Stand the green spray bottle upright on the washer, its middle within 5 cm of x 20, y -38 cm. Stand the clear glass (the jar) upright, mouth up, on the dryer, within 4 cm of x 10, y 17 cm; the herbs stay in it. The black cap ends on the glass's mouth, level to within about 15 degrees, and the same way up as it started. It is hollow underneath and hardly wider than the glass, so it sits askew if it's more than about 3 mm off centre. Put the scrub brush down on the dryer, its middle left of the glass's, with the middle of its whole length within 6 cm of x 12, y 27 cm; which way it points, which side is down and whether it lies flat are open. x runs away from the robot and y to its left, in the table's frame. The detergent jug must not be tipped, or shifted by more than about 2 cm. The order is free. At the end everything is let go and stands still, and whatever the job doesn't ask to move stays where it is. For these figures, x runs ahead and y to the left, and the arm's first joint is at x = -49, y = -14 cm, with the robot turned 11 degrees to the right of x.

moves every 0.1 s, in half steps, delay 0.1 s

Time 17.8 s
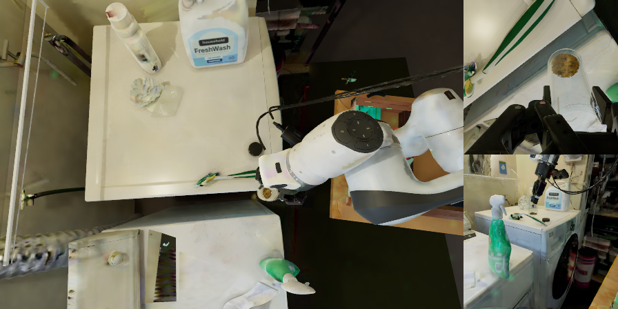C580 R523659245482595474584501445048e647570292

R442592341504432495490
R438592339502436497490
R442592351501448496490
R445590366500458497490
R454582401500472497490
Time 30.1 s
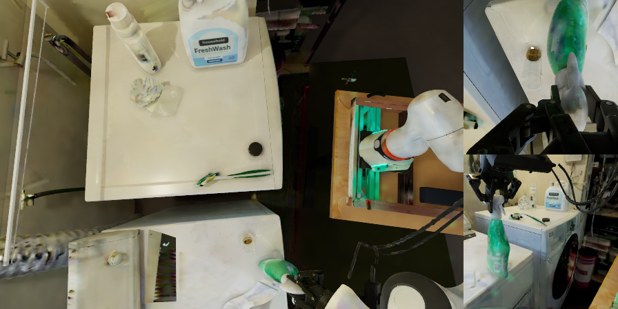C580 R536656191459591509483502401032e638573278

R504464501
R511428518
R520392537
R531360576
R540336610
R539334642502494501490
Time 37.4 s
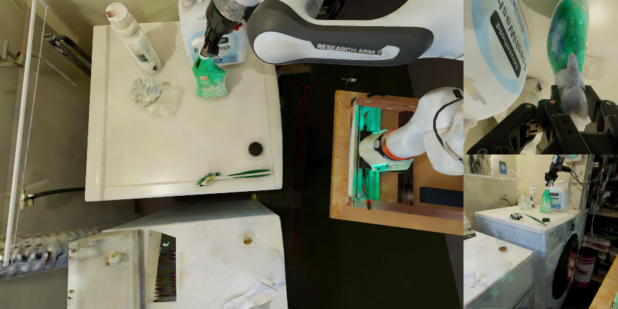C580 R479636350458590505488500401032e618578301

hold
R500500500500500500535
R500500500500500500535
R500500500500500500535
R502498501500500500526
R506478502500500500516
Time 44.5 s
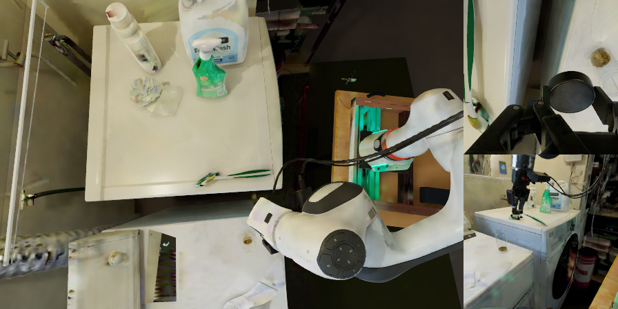C580 R516666228478598501521505402050e633573284

R454562378500496493490
R460568410
R471566446
R478560469
R483542480
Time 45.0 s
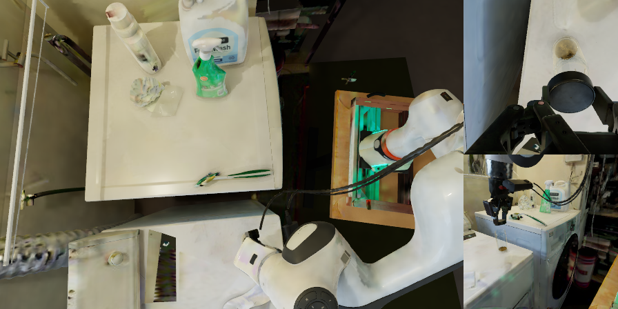C580 R512675210481598502523506403050e620580275

R486526482
R486516482
R488514483
R490516483
R490516483
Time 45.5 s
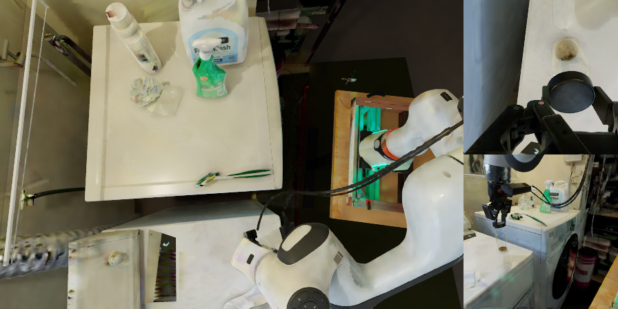C580 R511678209482598502523506403050e617581274

R492514487
R493508492
R497502498
hold
R500496503
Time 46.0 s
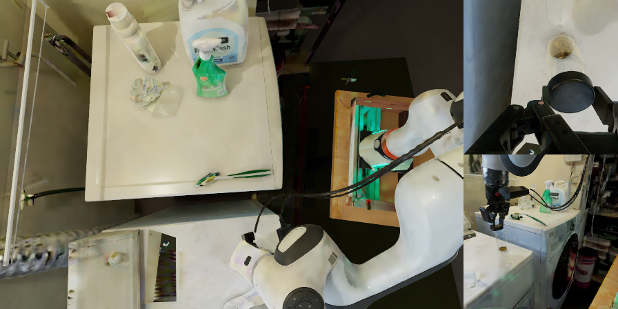C580 R509680207482598501524505403050e616582273

R502496504
R502498504
R505498504
R506498502
R506498502
R506498502
R505498504
R505498504
R505498504
R505498504
R505498504
R505500504
R505500504
R503502502
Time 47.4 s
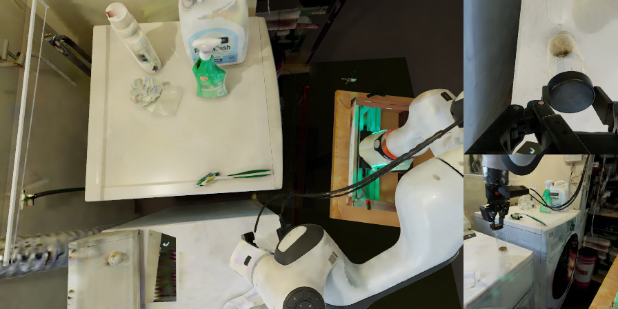C580 R509679207482598501523505403050e616582274

hold
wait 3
R500504500
R501508498
R503512500501500498490
R501516498
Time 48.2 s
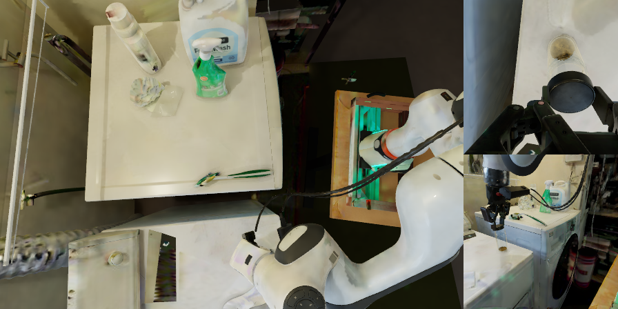C580 R510680208482598501523505403050e616582274

R500516497
R500516497501500498490
R501516498502500497490
R504516501502500494490
R506516502503500492490
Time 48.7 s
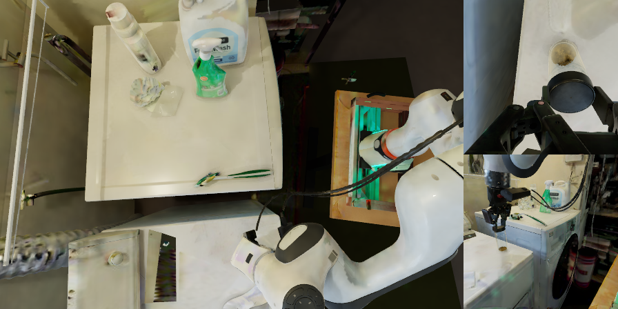C580 R511682208483599502524506403050e616582274

R508516503503500492490
R506514502503500492490
R506512499502500494490
R504514498
R502516497
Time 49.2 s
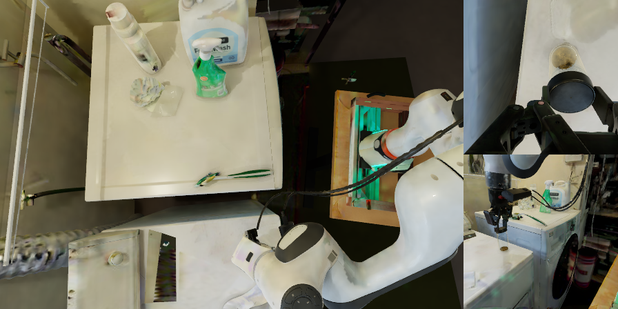C580 R513683209485599503523507403050e616582274

R502518497
R501520496502498494490
R501520496
R501518496
R499514494500498500490
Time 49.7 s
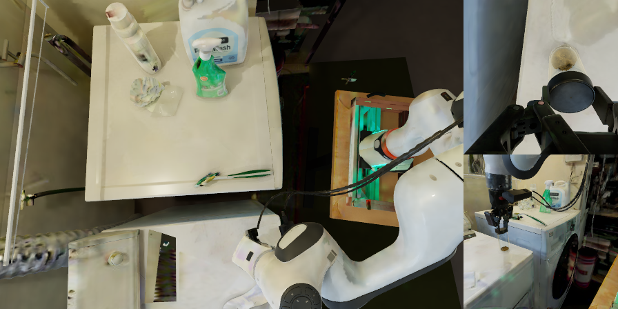C580 R513684210486599504523507403050e616582274

R499514494499498502490
R498514493494498508490
R498514496492498514490
R500514497488498519490
R503512502490500520490
R504512505492500521490
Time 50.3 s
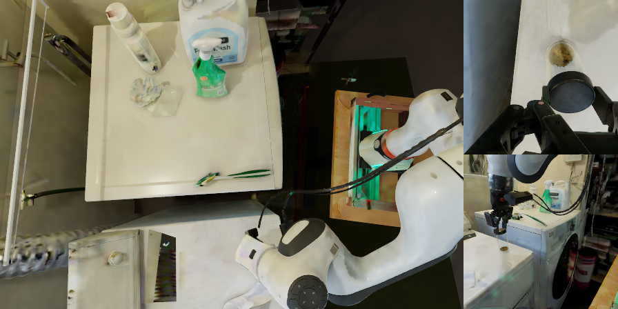C580 R512684208479598497524503403050e618581275

R504512505493502520490
R504510505495502514490
R501510506498502509490
R501510506
R499510504
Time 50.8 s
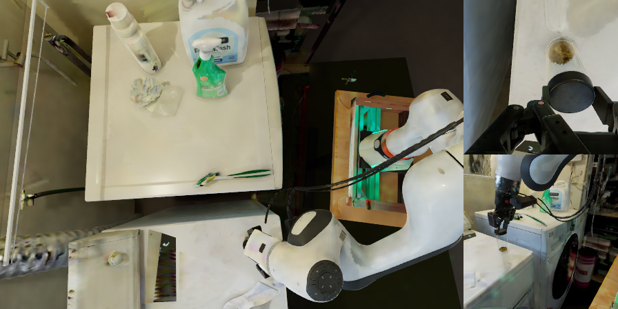C580 R513685208472596494524501403050e621579276

R498510503
R498510503
R500510503
R500510503
R500508503
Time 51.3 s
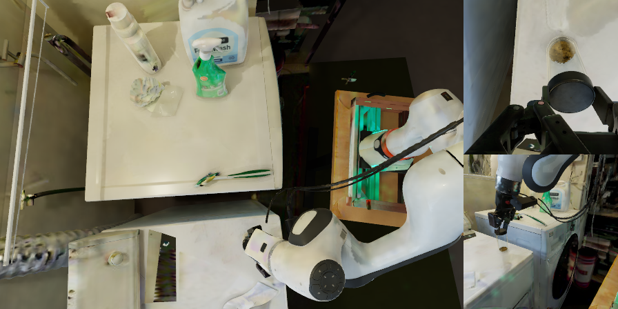C580 R513685209470595494523501403050e621579277

R502508501
R502508501
R502508501501500498524
R502508501501500498524
R502508501501500498524
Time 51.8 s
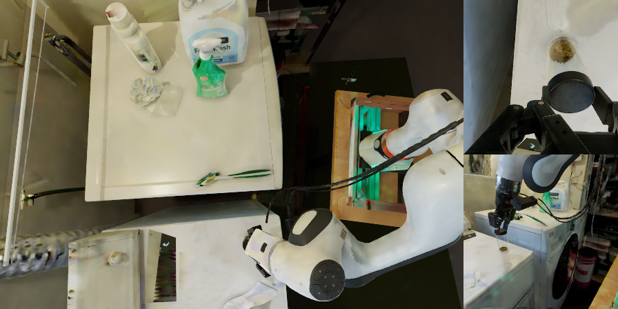C580 R513685209471595495523502403057e621579277

R498502499501500498517
R496474492500498500508
R499454492
R496432512498500499500
R497418538501502496500
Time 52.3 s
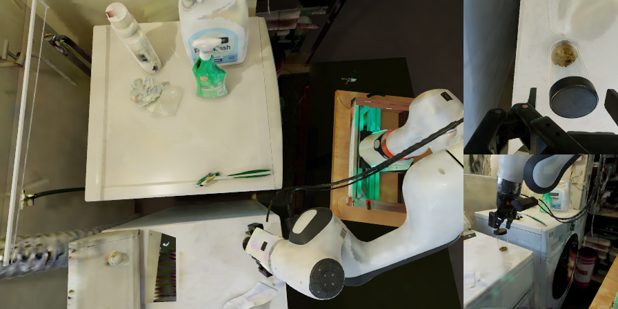C580 R513684210470595495523502403074e623578278

R490414583501506488509
R482418621502508484509
R472428651501512478511
R468440666501514476500
R466448665499514474505
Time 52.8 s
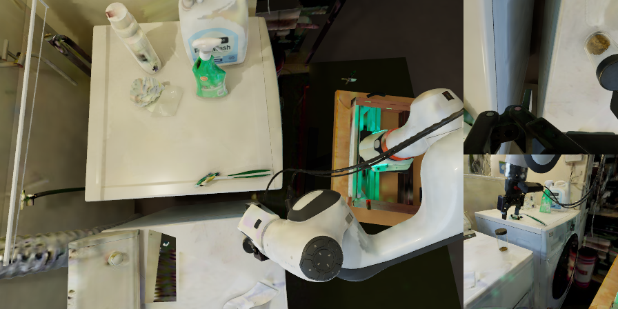C580 R509672232477597500513503401088e627575283

R466454659496512475500
R469458634496508479500
R472460614496504482500
R477472580495500486500
R480484557494498491500
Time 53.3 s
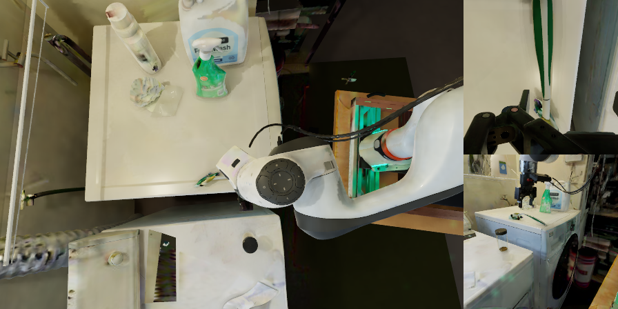C580 R503665262488599502503503400088e626575287

R482502527493496492500
R485518506495494494500
R489516494495494494500
R488508489494494495500
R488500489494494498500
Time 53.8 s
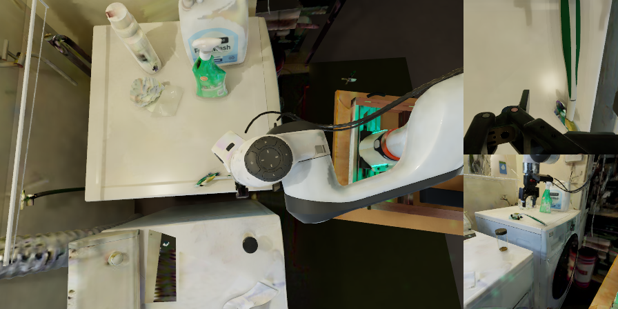C580 R503668267490600503502503400088e625575288

R487494488494494498500
R487492488494494498500
R487492488494494498500
R489494492494494498500
R494498495
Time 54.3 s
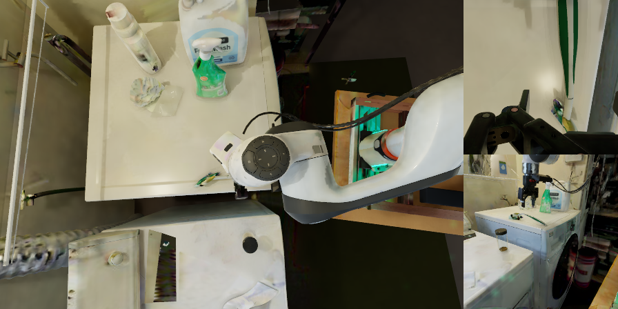C580 R501667265490600500504501400088e624576288

hold
hold
hold
R504500498
hold
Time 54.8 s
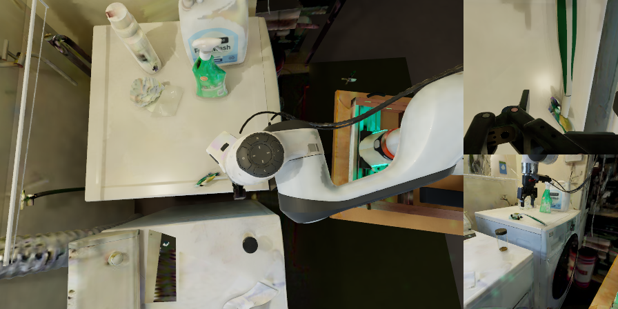C580 R501667265491600499506500400088e622576288

hold
hold
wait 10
R503520500502500501483
R501540498502498501483
R498562496502498501471
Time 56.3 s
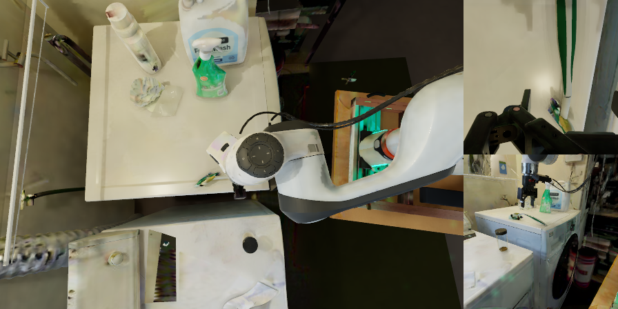C580 R502668265492600499506500400074e622576288

R492576494500498503482
R485576494500498503477
R481572496500498503485
R481550496502498504460
R482530497501498506460
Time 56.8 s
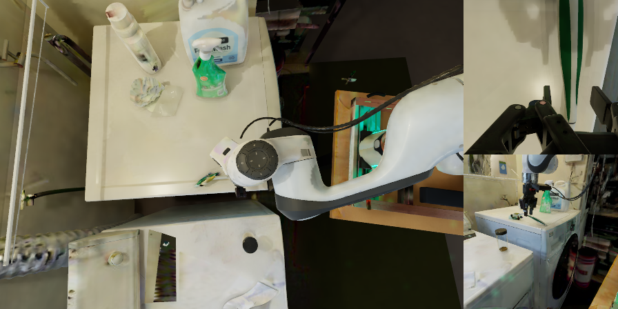C580 R502680265493600499506499400045e620577288

R484514498501498506460
R487506498501498506466
R487504498502498504476
R488504499502498504486
R488506499502498504488
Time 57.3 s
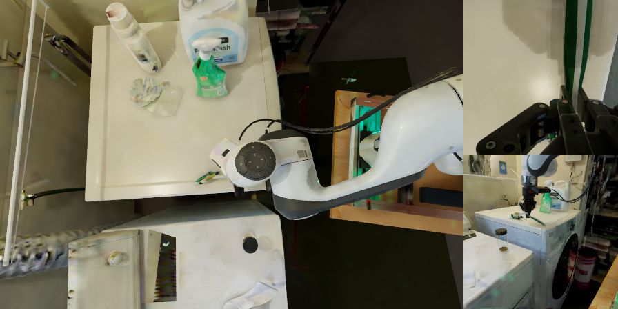C580 R501681264493600499506499400012e619578288

R490506500500498503488
R493488500502498501488
R496472499
R498458479
R504444458
